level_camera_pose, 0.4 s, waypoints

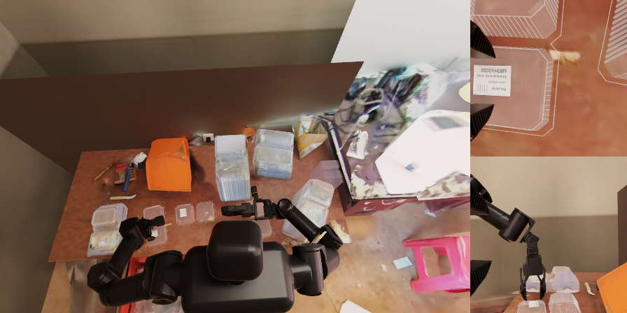R -86 1191 341, -100 0 -4, 0 100 0, 51. L -526 1445 282, 0 100 0, 32 0 -95, 51. Camera 1497, -2 87 49, 100 2 0
R479798335400500496500600500051 L368861321500600500532500405051

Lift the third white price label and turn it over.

L368867321500600500531500405050
